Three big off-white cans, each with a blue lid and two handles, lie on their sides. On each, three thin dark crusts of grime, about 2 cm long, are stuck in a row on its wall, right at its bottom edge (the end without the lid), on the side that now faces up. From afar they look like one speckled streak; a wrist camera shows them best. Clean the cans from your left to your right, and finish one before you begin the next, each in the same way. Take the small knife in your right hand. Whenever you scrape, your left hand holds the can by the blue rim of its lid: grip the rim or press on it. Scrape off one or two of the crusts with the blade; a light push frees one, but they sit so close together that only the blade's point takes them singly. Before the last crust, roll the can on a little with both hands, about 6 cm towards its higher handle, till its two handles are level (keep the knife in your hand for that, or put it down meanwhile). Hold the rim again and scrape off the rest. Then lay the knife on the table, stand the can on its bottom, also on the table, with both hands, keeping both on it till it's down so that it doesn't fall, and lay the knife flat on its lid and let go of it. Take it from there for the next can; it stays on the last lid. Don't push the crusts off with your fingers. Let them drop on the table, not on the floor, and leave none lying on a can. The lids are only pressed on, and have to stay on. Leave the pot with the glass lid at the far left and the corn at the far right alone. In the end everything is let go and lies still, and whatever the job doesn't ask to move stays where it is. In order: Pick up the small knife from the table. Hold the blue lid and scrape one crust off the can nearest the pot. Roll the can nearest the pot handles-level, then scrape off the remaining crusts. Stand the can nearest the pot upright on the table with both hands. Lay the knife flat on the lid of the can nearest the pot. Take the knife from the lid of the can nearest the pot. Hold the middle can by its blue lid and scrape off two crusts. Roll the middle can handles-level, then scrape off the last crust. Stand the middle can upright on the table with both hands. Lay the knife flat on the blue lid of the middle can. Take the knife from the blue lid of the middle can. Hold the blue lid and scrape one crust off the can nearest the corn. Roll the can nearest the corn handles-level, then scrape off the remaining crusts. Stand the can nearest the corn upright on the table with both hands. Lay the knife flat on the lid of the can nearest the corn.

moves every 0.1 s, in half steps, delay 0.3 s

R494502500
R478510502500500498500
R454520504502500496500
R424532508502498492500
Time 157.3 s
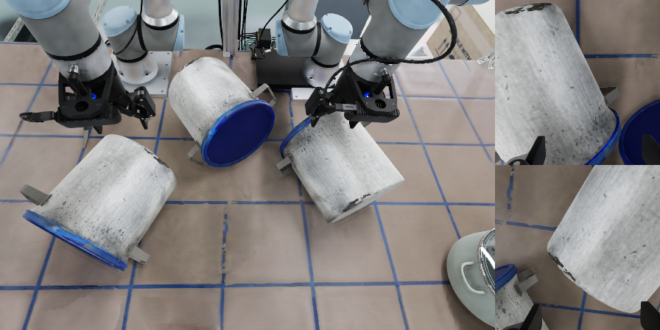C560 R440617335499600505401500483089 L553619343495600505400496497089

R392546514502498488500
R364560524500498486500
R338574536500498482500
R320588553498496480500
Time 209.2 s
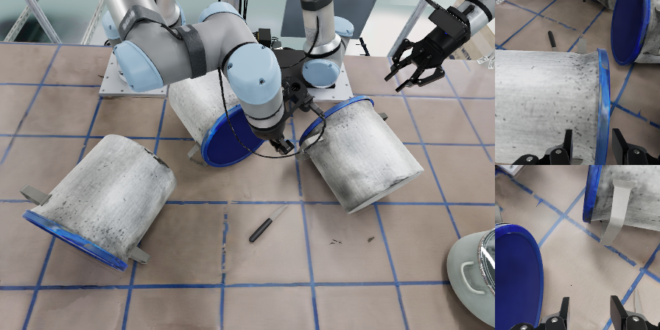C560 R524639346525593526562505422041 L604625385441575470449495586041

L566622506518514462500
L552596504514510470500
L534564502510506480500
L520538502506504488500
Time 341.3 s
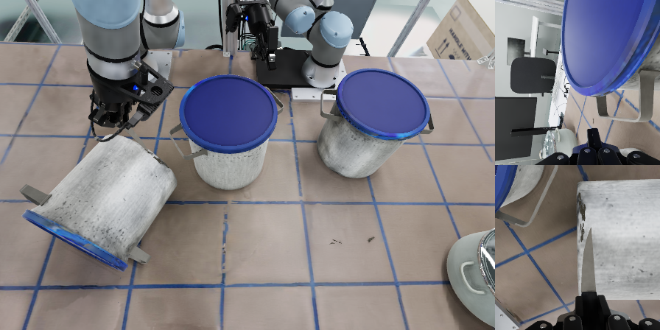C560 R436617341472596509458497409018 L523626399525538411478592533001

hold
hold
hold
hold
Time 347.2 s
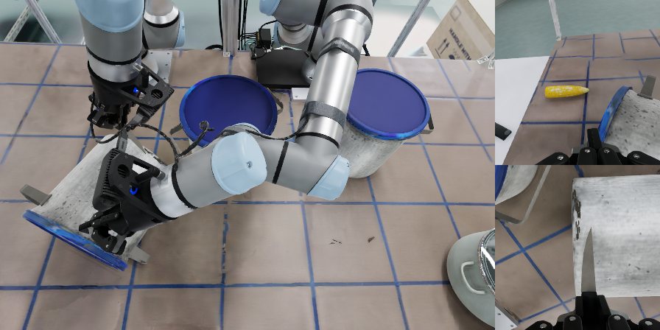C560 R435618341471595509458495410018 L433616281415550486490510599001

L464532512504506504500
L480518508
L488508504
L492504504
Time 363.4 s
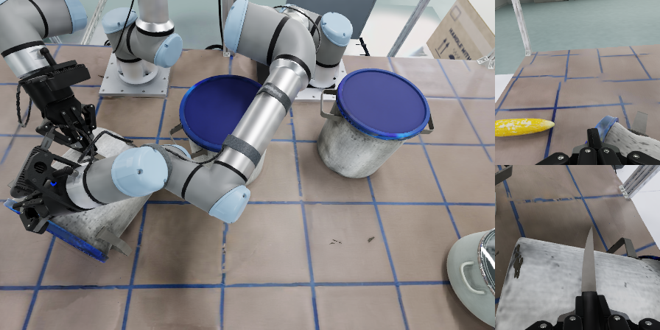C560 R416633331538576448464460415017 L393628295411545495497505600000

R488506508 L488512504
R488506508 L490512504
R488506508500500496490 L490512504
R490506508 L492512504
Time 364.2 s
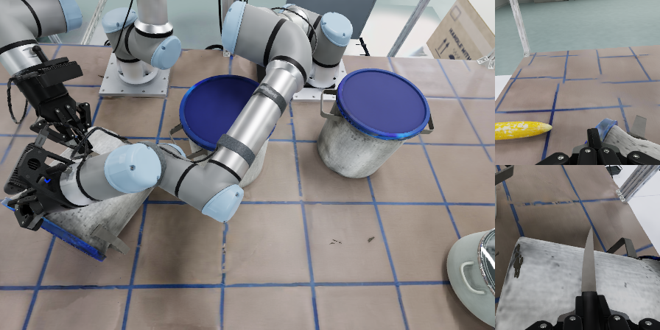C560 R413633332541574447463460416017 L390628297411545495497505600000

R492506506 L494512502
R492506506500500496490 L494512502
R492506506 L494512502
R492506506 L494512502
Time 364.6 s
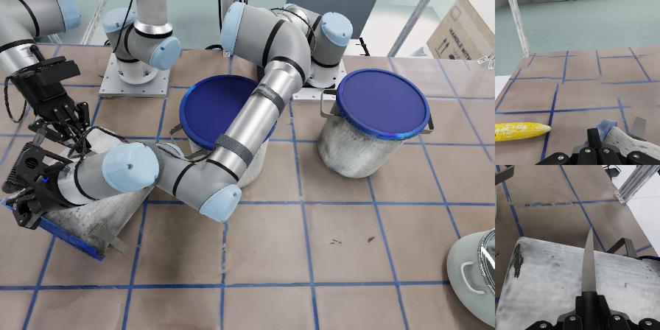C560 R412633333543573446462460416017 L389629297411545495497505600000

R492506506500500496490 L494512502
R492506506 L494512502
R494506506 L496512500
R496506504 L496512500
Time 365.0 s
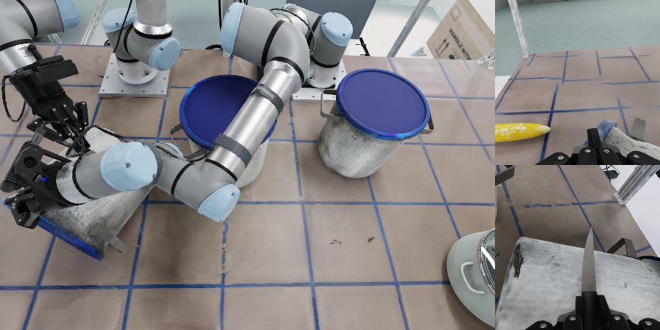C560 R411633333544572446462460417017 L388629298411545495497505600000

R498506504 L498512500
R498506504 L500512498
R498506504 L500512498
R498506504 L500512498
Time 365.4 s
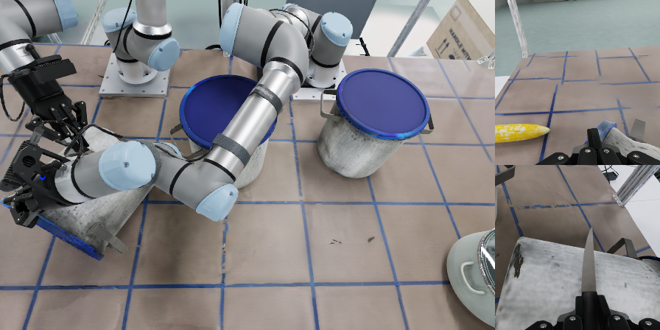C560 R410633334545571445462460417017 L388629298411545495497505600000

R500506504 L502512498
R500506502 L502512498
R502492508504502500490 L502512498
R506478512506502502490 L502512498
R522444530518504506490 L502512498
R538408546528504508490 L502512498
R552376560538506512490 L502512498
R562358572544506514490 L502512498
R560366570542506514490 L502512498
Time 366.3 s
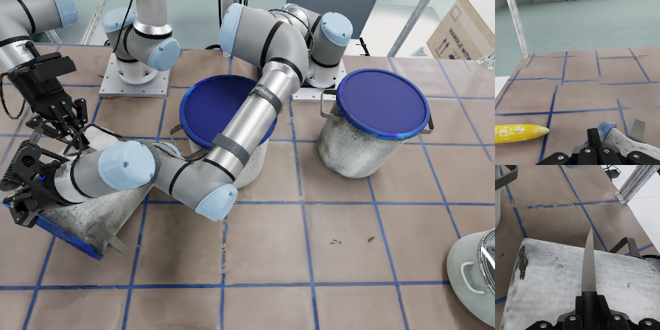C560 R411631335544573448461463416017 L387629298411545495497505600000

R556378566538506514490 L502512498
R540412548526504510490 L502512498
R526442532516502508490 L502512498
R514466518510502504490 L502512498
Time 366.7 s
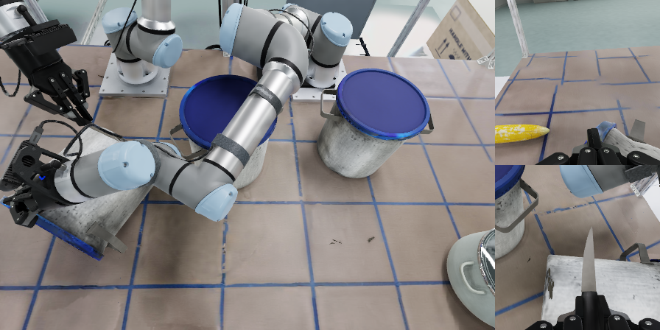C560 R418617342539583460460476411017 L387629298411544495497505600000

R508480510 L502512498
R504488504 L502512498
R502492502 L502512498
R500496500 L502512498
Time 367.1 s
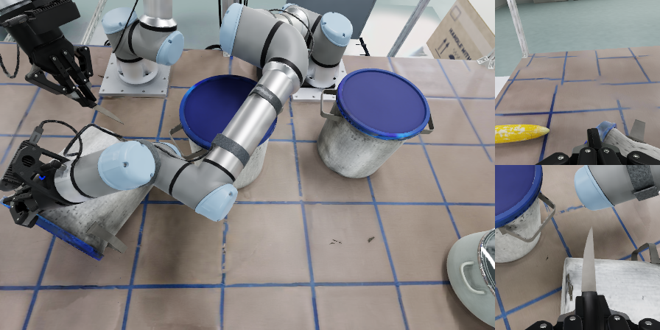C560 R421608347535588467460482410017 L387629298411544495497505600000

L502512498
L502512498
L502512498
L502512498
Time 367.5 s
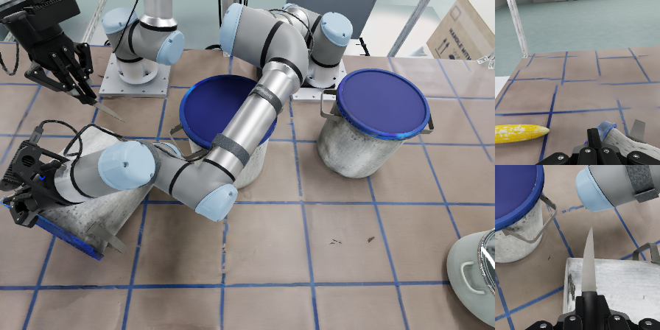C560 R422607347535588468460483410017 L387629298411544495497505600000

R500506502502500502490 L502512498
R500516506510502508490 L502512498
R500530510522504516490 L502512498
R498542516534506528490 L502512498
R496550520544508542490 L502512498
R494552520550510554490 L502512498
R490548516550510564490 L502512498
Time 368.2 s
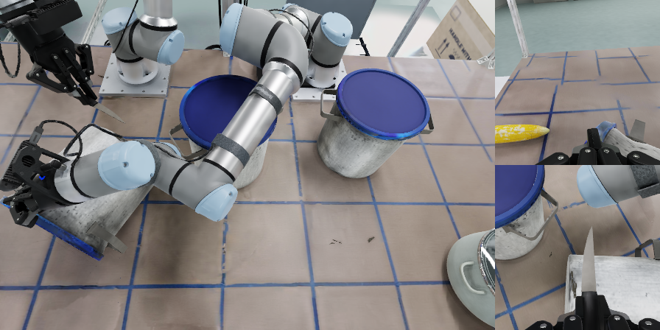C560 R422609348532590471460486410017 L387629298411544495497505600000

R490536508544510572490 L502512498
R492522500536508576490 L502512498
R494510490526506574490 L502512498
R498500486518502566490 L502512498
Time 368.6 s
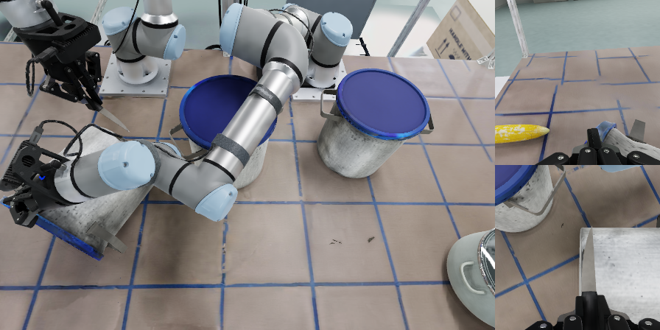C560 R421615350513599489458495409017 L387629298411544495497505600000

R500494484510500550490 L502512498
R502494488506500534490 L502512498
R502494492502500520490 L502512498
R502496496500500510490 L502512498
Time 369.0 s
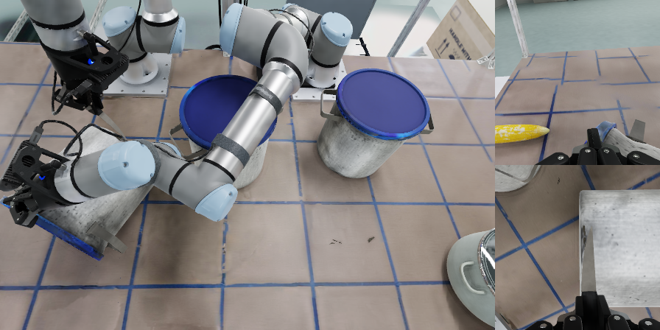C560 R420617350483598502457495410017 L387629298411544495497505600000

L502512498
L502512498
L502512498
L502512498
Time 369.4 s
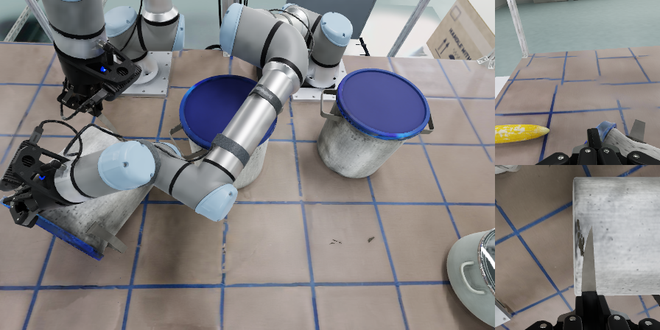C560 R420617349472596504458491410017 L387629298411544495497505600000

L502512498
L502512498
L502512498
R498506500 L502512498
R496510500 L502512498
R494518502 L502512498
R492526502500502500490 L502512498
R490530504 L502512498
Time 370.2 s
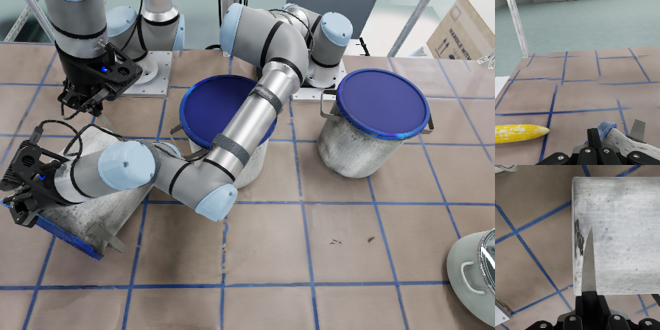C560 R421616348471596503458491410017 L387629298411544495497505600000

R488532504500504500490 L502512498
R492528510 L502512498
R496522514 L502512498
R502516522 L502512498
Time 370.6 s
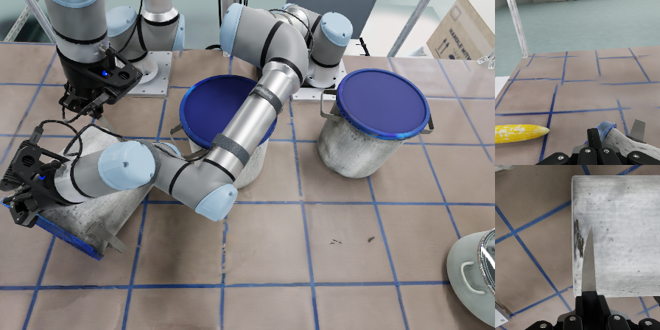C560 R420619349471596504458491410017 L387629298411544495497505600000

R508512526 L502512498
R510508530 L502512498
R514506532 L502512498
R516498530 L502512498
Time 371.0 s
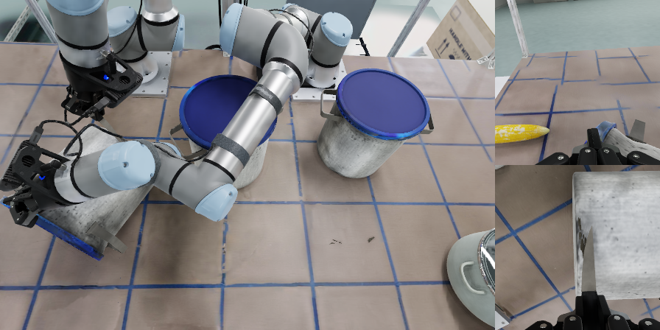C560 R419622350471596504456491410017 L387629298411544495497505600000

R520490528 L502512498
R514484518 L502512498
R506478508 L502512498
R494478498 L502512498
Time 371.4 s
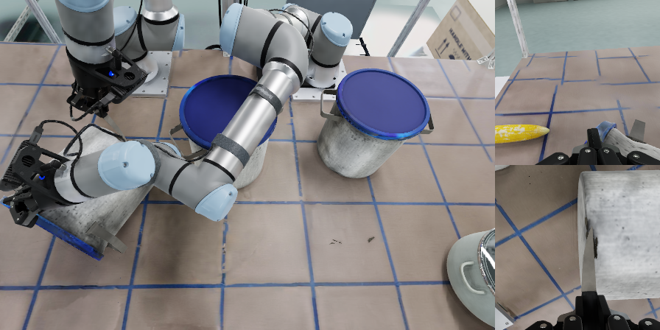C560 R421622353471596504456490411017 L387629298411544495497505600000

R482482492 L502512498
R474486488 L502512498
R470490486 L502512498
R466492486 L502512498
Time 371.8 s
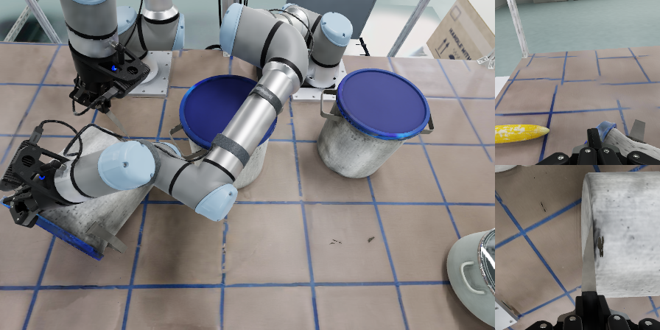C560 R422620354471596504456491411017 L387629298411544495497505600000

R466492484 L502512498
R468498486 L502512498
R470502488 L502512498
R478510496 L502512498
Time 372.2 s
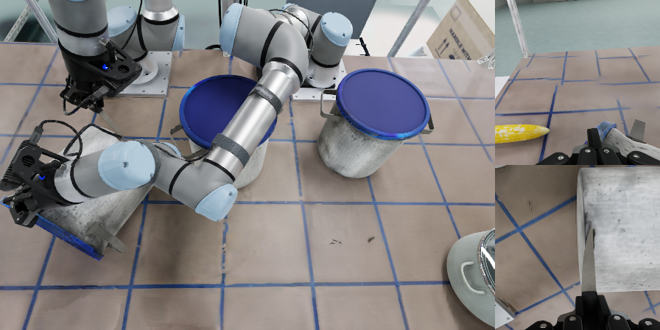C560 R418619353471596504456491411017 L387629298411544495497505600000

R484516502 L502512498
R494516514 L502512498
R502514522 L502512498
R508510528 L502512498
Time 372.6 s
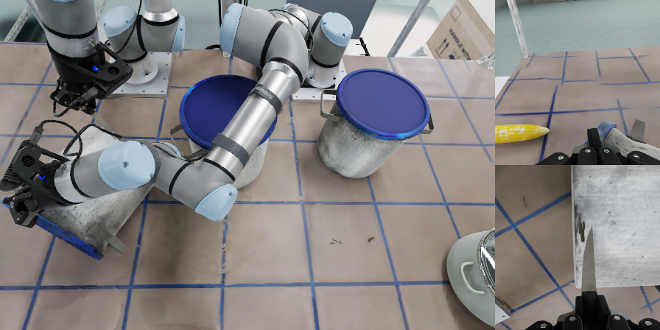C560 R415619351471596504456491411017 L387629298411544495497505600000

R512508530 L502512498
R514504532 L502512498
R516500532 L502512498
R520482530 L502512498
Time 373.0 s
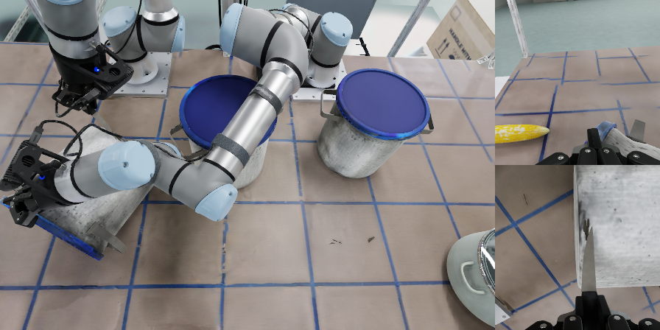C560 R415620353471596504456491411017 L387629298411544495497505600000

R524466528 L502512498
R520446526 L502512498
R518430524 L502512498
R478414506 L502512498
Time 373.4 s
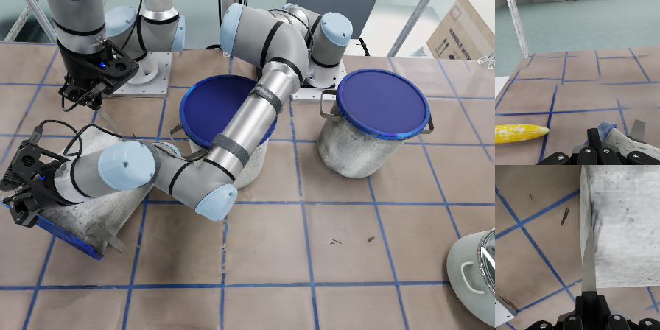C560 R417620357471596504456491411017 L387629298411544495497505600000

R442402488 L502512498
R422406476 L502512498
R412414470 L502512498
R432438476 L502512498
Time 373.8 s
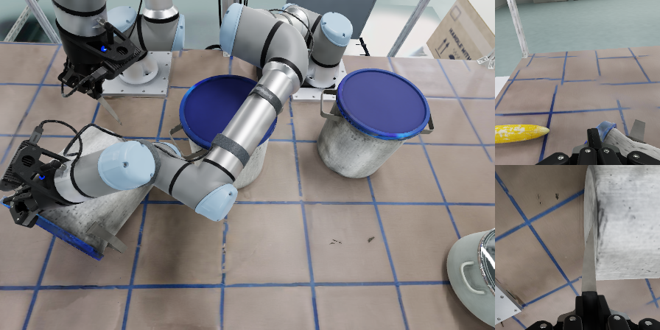C560 R418613359471596504456491411017 L387629298411544495497505600000

R454462484 L502512498
R474480492 L502512498
R486490496 L502512498
R492496500 L502512498
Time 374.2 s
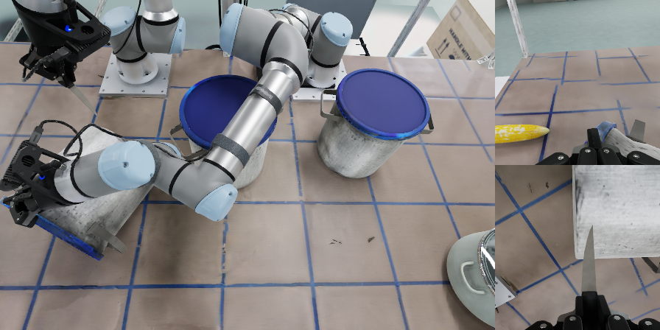C560 R409602356472596504456490411017 L387629298411544495497505600000

R496498500 L502512498
L502512498
L502512498
L502512498
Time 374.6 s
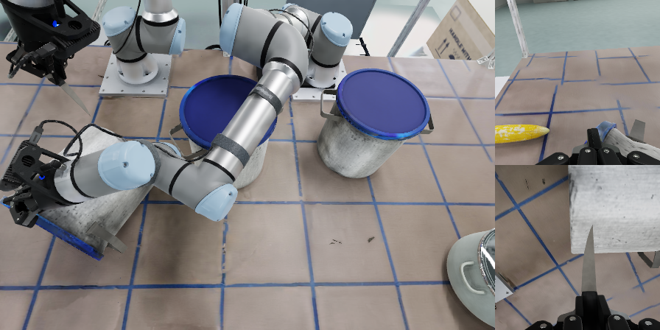C560 R407601355471596504456491411017 L387629298411544495497505600000

L502512498
L506512496
L510510494
L518510490
L524510486
L530510482
L534510480
L534506480
